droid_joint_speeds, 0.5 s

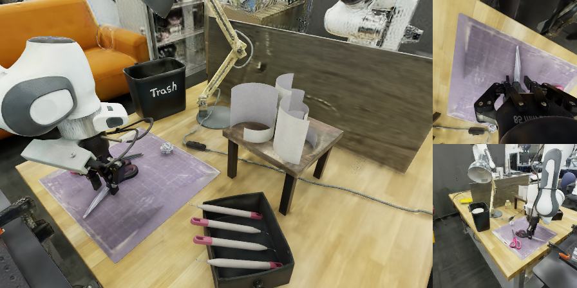R joints 18 30 0 -154 1 183 -6, 351 110 20, -2 -1 -100, -37 93 0, 44. Camera 190 -381 486, 61 51 -61, 64 -77 -1

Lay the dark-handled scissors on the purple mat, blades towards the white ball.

[0.03, 0.00, -0.02, 0.00, 0.01, -0.01, 0.00, 0.49]
